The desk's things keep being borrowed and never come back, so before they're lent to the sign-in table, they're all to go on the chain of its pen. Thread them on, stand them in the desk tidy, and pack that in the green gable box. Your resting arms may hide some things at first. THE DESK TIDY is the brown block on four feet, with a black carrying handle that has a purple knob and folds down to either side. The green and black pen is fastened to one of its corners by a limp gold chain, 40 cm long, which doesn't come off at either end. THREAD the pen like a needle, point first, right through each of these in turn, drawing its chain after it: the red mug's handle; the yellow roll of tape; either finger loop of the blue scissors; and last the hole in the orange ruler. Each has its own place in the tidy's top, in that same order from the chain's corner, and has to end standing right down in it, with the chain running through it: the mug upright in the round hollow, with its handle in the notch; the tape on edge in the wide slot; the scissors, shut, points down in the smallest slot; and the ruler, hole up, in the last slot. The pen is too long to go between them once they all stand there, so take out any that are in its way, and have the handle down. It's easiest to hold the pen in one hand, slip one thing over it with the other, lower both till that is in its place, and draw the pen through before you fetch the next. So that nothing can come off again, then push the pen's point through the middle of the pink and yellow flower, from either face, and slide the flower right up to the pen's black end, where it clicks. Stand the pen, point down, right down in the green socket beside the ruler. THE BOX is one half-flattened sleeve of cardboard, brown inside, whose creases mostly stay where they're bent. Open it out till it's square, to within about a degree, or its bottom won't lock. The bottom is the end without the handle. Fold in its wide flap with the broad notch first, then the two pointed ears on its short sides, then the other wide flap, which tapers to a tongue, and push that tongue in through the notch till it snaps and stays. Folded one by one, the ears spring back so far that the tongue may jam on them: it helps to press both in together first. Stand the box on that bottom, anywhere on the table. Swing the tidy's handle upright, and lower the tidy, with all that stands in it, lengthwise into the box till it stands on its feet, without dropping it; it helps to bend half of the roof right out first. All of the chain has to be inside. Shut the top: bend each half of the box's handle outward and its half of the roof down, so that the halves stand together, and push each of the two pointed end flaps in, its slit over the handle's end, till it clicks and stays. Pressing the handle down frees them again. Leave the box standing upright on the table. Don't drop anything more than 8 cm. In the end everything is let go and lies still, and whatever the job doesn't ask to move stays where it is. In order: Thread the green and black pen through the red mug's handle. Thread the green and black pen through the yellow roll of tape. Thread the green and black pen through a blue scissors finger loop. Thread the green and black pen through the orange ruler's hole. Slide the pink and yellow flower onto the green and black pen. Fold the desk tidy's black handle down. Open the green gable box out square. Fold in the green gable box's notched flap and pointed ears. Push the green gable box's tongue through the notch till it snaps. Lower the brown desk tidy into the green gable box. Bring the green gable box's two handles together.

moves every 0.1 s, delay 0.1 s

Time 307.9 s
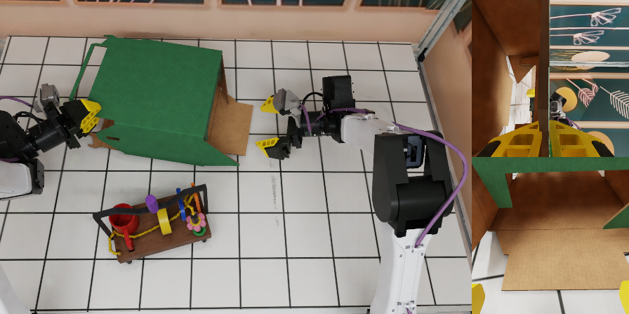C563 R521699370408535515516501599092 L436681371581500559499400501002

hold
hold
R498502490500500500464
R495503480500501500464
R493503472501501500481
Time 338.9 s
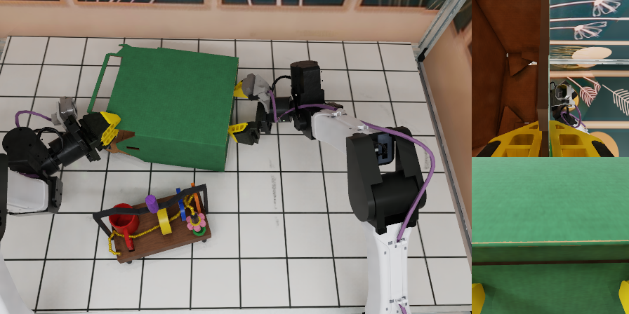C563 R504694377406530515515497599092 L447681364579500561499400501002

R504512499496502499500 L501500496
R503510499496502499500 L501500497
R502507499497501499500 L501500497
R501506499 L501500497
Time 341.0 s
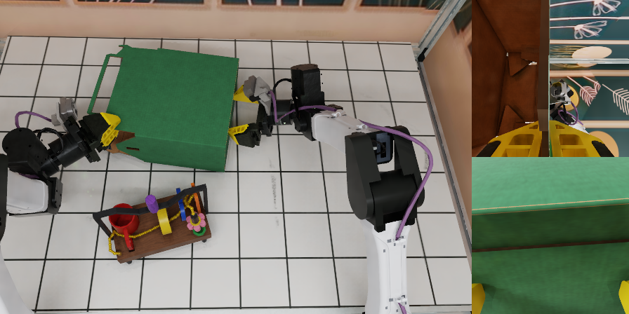C563 R505697377406532515517503599092 L447681363579500561499400501002

R481496502504499500500 L506500498
R484492503505499501500 L506500498
R489488505505499502500 L506500499
R490488504505498502500 L506500499
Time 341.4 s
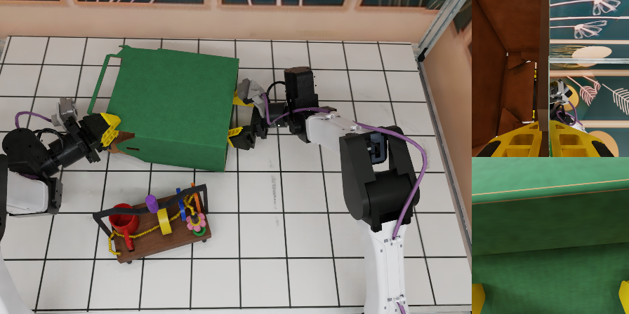C563 R502700376407534515518505598092 L447681363579500561499400501002

R490488504505498502500 L506500499
R490488504505498502500 L506500499
R490488504505498502500 L506500499
R491488504505499502500 L506500499
R494488504505499502500 L506500499
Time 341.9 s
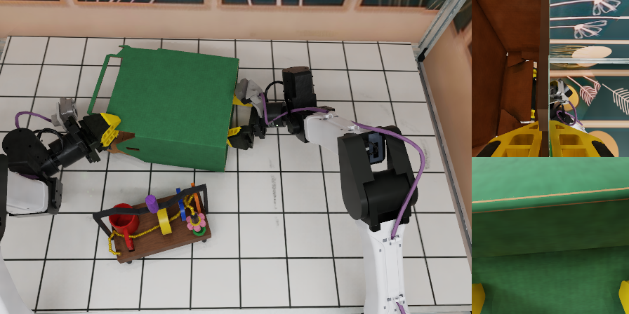C563 R501700377407535515518504598092 L447681363579500561499400501002

R496488503504499502500 L506500499
R498489503504499502500 L506500499
R499491502503499502500 L506500499
R501493501 L506500499
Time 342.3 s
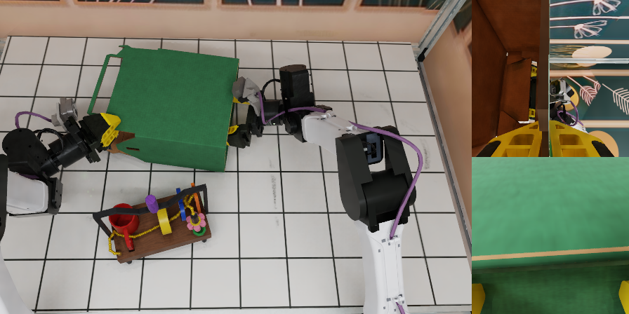C563 R499699377407534515517502599092 L447681363579500561499400501002

R502495501 L506500499
R502496500 L506500499
R502496500 L506500499
R502497500 L506500499
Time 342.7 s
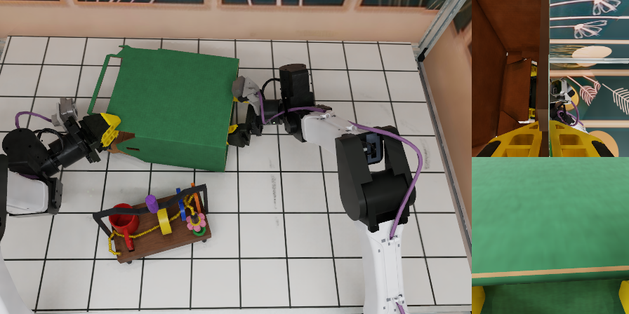C563 R499698377407533516517501599092 L447681363580500561499400501002

R502497500 L506500499
R502498500 L506500499
R502498500 L506500499
R502498500 L506500499
R502498500 L506500499
R502498500 L506500499
R502498500 L506500499
R501498500 L506500499
L506500499
R502499500 L506500499
L506500499
L506500499
L505500499
L505500499
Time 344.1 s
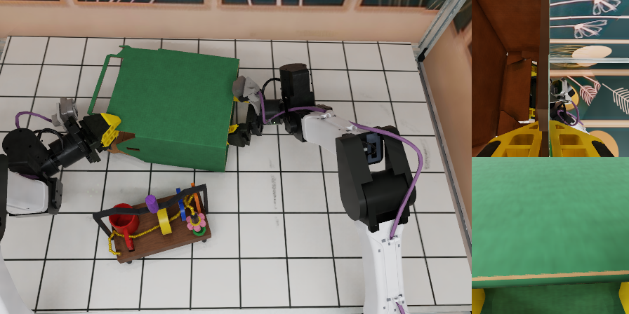C563 R499698377406532515516501599092 L447681363580500561499400501002

L505500499
L505500499
R507500499 L503500499
R514500498 L501500500
R520501497
R523502494
R533498491
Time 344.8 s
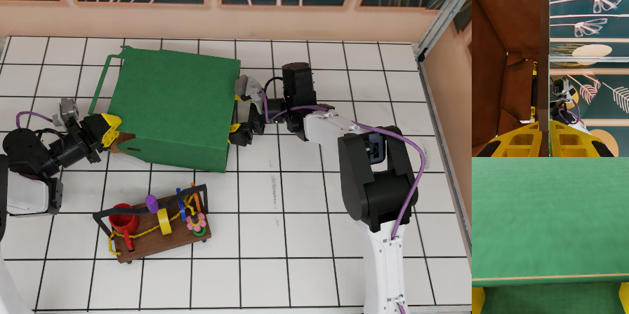C563 R501696377406531515516500599092 L448681362580500560500400501002

R540495488499499497500 L499500502
R536495487498498497500 L498500502
R537492486498498496500 L498500502
R536492483497497496500 L496500504500497500499
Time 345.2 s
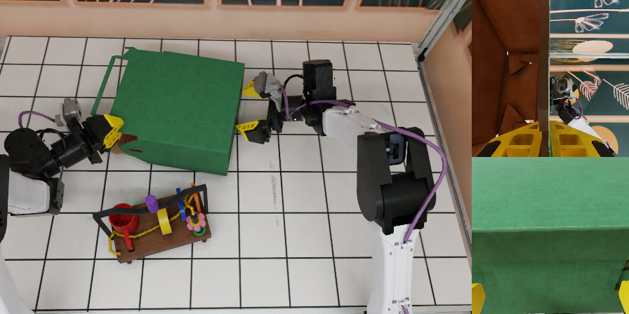C563 R511693377407532516517499599092 L449681362582500558500400501002

R535491483497497496500 L495500504500496500499
R527492487498497497500 L495500504500496500499
R523491489499497498500 L495500504500496500499
R519491489499497499500 L495500504500496500499
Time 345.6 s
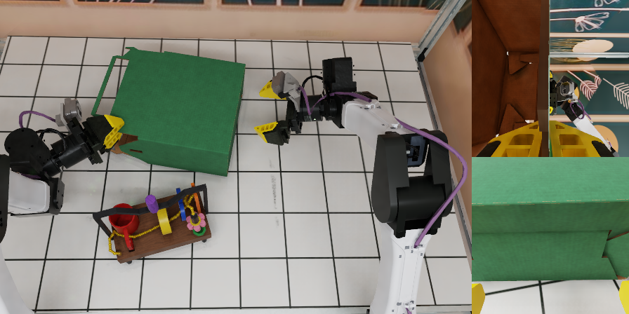C563 R520690374408536515516500599092 L449681362582500558500400501002

R519491489 L495500504500497500499
R519490490499498499500 L495500504500497500499
R517490492 L496500504500497500499
R514490492 L496500504500497500499
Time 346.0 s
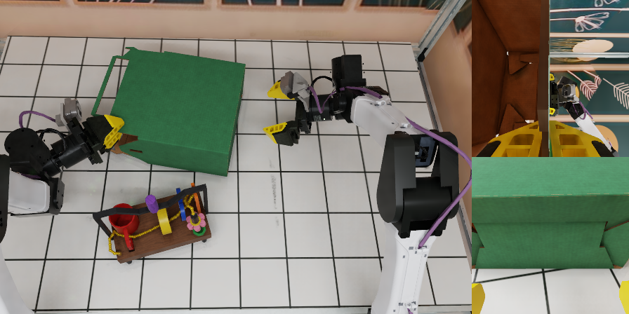C563 R525689373408538514515500599092 L449681362582500558500400501002

R513492492 L496500504500497500499
R513492492 L496500503
R513491493 L496500503
R511491494 L497500503
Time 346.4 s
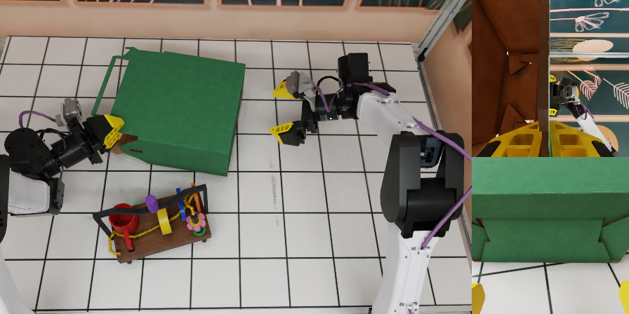C563 R528687372409539513514500599092 L449681362582500558500400501002

R508492494 L497500503
R506493495 L497500503
R505494495 L497500503
R505494496 L497500503
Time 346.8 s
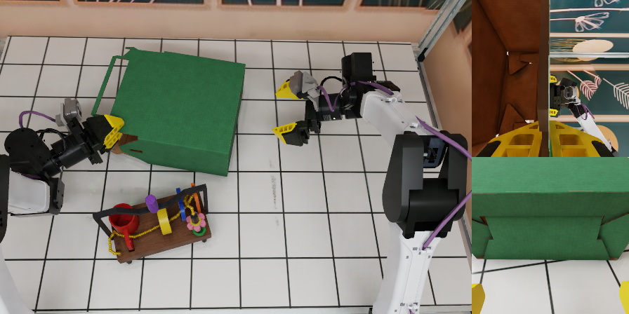C563 R529687372409539513514500599092 L449681362582500558500400501002

R505494496 L497500502
R505495497 L498500502
R503496498 L498500502
R501498499 L498500502
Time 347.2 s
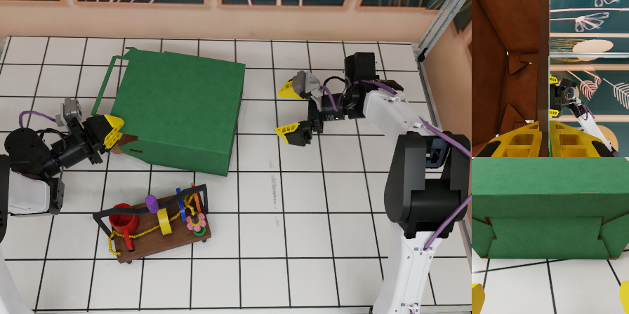C563 R530686371408538513514500599092 L449681362582500558500400501002

L498500502
L499500502
hold
hold
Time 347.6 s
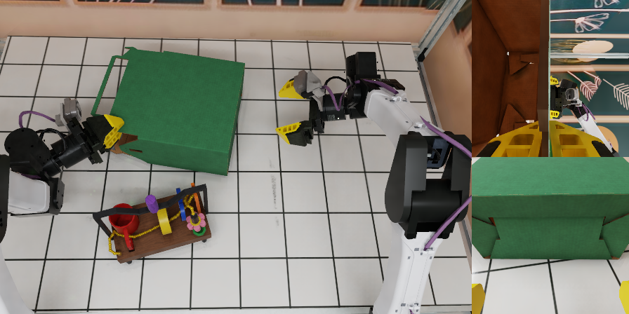C563 R530685371408538512513500599092 L449681362581500558500400501002

hold
hold
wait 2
R507492492500504499500
R515482483499509498500
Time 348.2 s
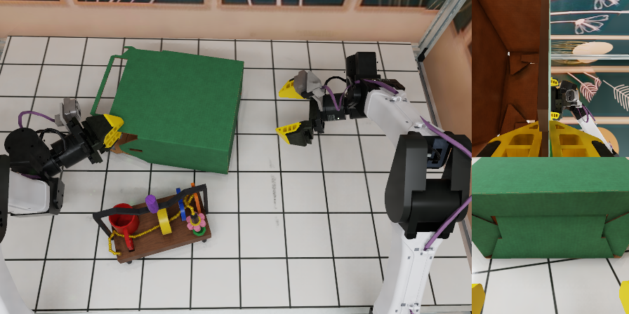C563 R531685371408538512513500599092 L449681362581500559500400500002

R522475475499512498500
R519481486500511498500
R519486489500512497500
R520494487497513497500
